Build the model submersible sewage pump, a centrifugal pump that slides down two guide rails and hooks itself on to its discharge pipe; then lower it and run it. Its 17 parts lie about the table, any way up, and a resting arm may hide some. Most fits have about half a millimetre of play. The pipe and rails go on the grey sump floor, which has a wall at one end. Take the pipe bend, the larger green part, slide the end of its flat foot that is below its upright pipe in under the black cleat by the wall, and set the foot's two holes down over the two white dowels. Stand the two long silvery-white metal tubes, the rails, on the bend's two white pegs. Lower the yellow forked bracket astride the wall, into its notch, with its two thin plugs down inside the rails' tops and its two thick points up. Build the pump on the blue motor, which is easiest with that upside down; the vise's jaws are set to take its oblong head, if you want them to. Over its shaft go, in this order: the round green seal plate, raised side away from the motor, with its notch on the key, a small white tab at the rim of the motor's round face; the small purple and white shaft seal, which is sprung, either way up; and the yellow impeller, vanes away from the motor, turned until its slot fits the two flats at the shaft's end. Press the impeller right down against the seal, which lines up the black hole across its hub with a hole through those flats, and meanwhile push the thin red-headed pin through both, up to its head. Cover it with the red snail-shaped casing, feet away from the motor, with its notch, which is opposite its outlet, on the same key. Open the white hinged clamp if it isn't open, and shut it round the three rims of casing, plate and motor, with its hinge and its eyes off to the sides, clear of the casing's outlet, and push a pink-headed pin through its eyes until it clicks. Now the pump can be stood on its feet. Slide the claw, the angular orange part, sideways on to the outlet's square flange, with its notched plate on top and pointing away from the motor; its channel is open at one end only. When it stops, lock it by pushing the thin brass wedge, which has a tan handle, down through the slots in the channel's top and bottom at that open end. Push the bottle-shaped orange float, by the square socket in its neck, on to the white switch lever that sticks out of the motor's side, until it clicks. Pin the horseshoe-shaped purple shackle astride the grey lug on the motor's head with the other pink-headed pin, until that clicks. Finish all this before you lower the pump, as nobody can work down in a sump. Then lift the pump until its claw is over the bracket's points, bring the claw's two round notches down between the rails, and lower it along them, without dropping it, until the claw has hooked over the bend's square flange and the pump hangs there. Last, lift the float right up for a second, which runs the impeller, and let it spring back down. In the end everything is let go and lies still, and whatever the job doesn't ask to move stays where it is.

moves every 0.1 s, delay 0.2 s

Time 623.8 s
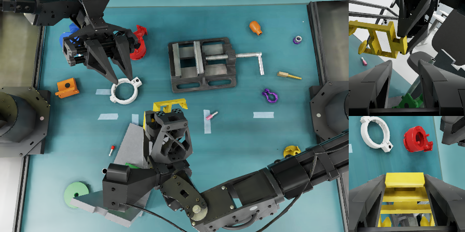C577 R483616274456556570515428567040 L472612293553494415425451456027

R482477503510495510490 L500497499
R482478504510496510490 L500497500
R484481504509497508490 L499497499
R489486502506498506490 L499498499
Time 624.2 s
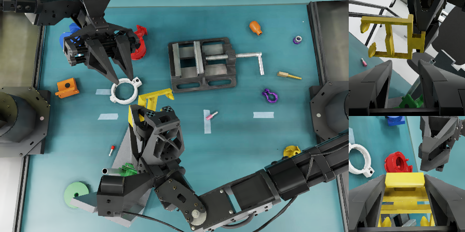C577 R477609275446541574518420558040 L473611293553494415424451456027

R490489505503499505490
R490490506501499504490
R490492508501500504490
R490492510502500504490
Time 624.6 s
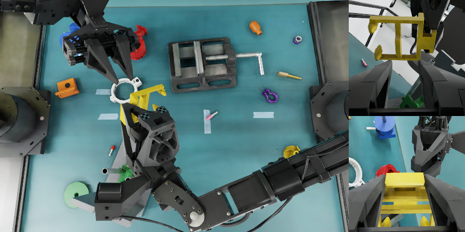C577 R474606276441533574520417552040 L473610293553495415424452456027

R490492509502500504490
R490491509502500504490
R492491507501500503490
R494492505500501503490
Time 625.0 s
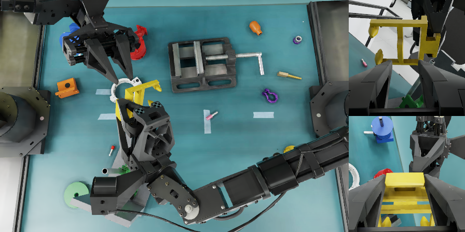C577 R472605277440531574520417551040 L473610293553495415424452456027

R496492503500501503490
R496493502
R497493502
R497493502
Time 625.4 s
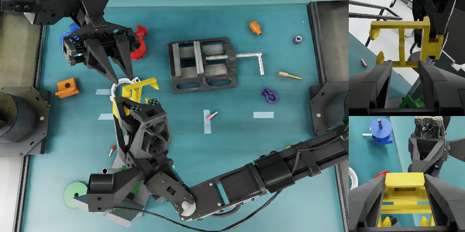C577 R470605278440530574521417551040 L473610293552495415424452456027

R497494502
R498496502
R499497502
hold
